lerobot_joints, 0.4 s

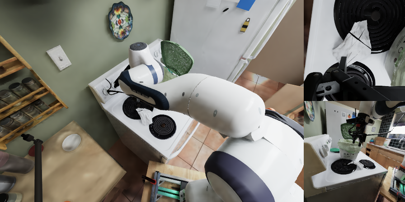R joints 12 -2 33 -111 -1 118 149, 416 416 216, 10 8 -99, 97 -24 8, 84. Camera -43 250 799, 59 12 -80, 21 -98 0
{"j1.pos": 12.5, "j2.pos": -1.9, "j3.pos": 32.7, "j4.pos": -111.5, "j5.pos": -1.2, "j6.pos": 117.6, "j7.pos": 148.8, "grip.pos": 97}

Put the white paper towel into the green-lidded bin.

{"j1.pos": 14.9, "j2.pos": 7.7, "j3.pos": 33.4, "j4.pos": -107.3, "j5.pos": -8.1, "j6.pos": 116.7, "j7.pos": 153.1, "grip.pos": 97}
